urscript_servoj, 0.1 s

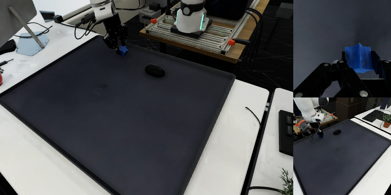R joints -14 14 -10 -143 20 148 -130, 402 -160 58, -3 16 -99, -100 1 3, 44. Camera 887 350 488, -52 -41 -75, -56 82 -6
servoj([-0.2363, 0.2368, -0.1828, -2.4955, 0.3459, 2.5908, -2.2674])
rq_move(127)

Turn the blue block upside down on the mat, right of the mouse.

servoj([-0.3996, 0.3355, -0.1291, -2.3418, 0.5660, 2.3504, -2.5531])
rq_move(244)
